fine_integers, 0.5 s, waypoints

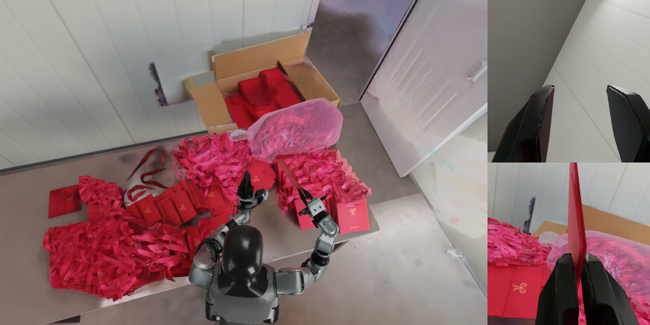R 324 -183 270, 80 59 5, 56 -78 27, 4. L 369 27 259, 46 6 88, 88 -16 -45, 35. Camera -105 12 1186, 50 3 -87, 9 -100 2
32412,-18317,26957,-17957,-8785,-20713,359,36857,2724,25857,-4592,3030,-16802,3496

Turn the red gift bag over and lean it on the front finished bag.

30160,-23297,20294,-21763,-15253,-21402,0,36857,2724,25851,-4595,3011,-16818,3482
